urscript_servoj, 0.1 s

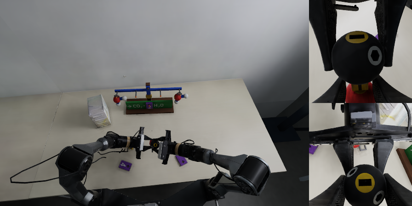R joints 40 80 -22 -42 -27 -1, 214 -32 153, 43 76 -49, 88 -22 43, 46. L joints -28 107 -42 81 -52 -7, 233 -18 122, 2 -88 -47, -87 21 -44, 33. Camera -87 -25 983, 56 -3 -83, -9 -100 -3
servoj([0.6925, 1.3932, -0.3839, -0.7325, -0.4772, -0.0183]) # right
rq_move(138) # right
servoj([-0.4896, 1.8637, -0.7251, 1.4177, -0.9146, -0.1284]) # left
rq_move(171) # left

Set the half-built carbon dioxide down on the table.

rq_move(255) # right
servoj([-0.4564, 1.8367, -0.7157, 1.4615, -0.9288, -0.1531]) # left
rq_move(167) # left
